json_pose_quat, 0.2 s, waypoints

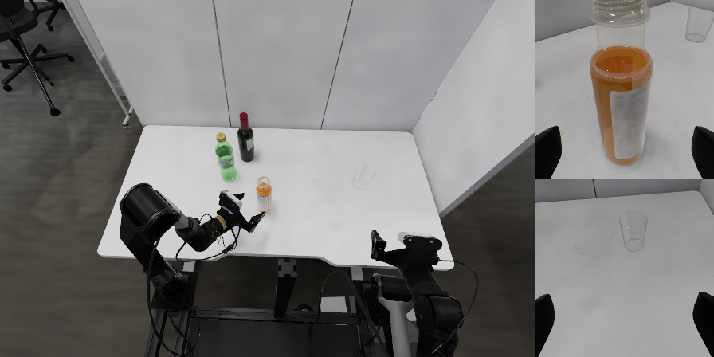R 103 -299 250, 88 4 -47, 0 -100 -8, 99. L 250 90 106, 70 -61 -38, -65 -76 0, 93. Camera -186 9 937, 55 3 -84, 5 -100 0
{"right": {"position": [0.103, -0.299, 0.250], "rotation": [0.035, -0.858, 0.022, -0.513], "gripper": 0.099}, "left": {"position": [0.250, 0.090, 0.106], "rotation": [0.196, 0.779, -0.289, 0.521], "gripper": 0.093}}

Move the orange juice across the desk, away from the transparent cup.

{"left": {"position": [0.298, 0.053, 0.096], "rotation": [0.196, 0.774, -0.287, 0.529], "gripper": 0.082}}
